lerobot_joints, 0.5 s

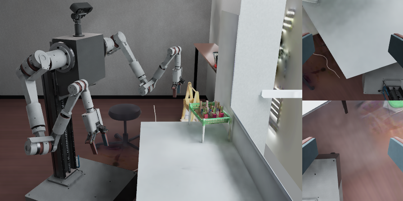R joints 124 -67 -83 -117 28 137 9, 448 -418 246, 24 -1 -97, -4 -100 0, 78. L joints -120 -87 102 -114 -12 143 -19, 522 411 263, 0 2 -100, 1 -100 -2, 78. Torso joints 601. Base. Camera 1165 -1454 943, -38 86 -34, 91 41 0
{"right_j1.pos": 123.8, "right_j2.pos": -67.0, "right_j3.pos": -83.0, "right_j4.pos": -117.5, "right_j5.pos": 28.0, "right_j6.pos": 137.4, "right_j7.pos": 8.9, "right_grip.pos": 100, "left_j1.pos": -120.4, "left_j2.pos": -87.0, "left_j3.pos": 101.7, "left_j4.pos": -114.1, "left_j5.pos": -12.4, "left_j6.pos": 143.3, "left_j7.pos": -19.1, "left_grip.pos": 100, "t1.pos": 601.0, "forward.pos": 0.0, "left.pos": 0.0, "turn_left.pos": 0.0}

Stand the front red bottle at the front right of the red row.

{"right_j1.pos": 123.8, "right_j2.pos": -67.0, "right_j3.pos": -83.0, "right_j4.pos": -117.5, "right_j5.pos": 28.0, "right_j6.pos": 137.5, "right_j7.pos": 8.9, "right_grip.pos": 100, "left_j1.pos": -120.4, "left_j2.pos": -87.0, "left_j3.pos": 101.7, "left_j4.pos": -114.1, "left_j5.pos": -12.4, "left_j6.pos": 143.3, "left_j7.pos": -19.1, "left_grip.pos": 100, "t1.pos": 601.0, "forward.pos": 23.5, "left.pos": -6.6, "turn_left.pos": -0.2}
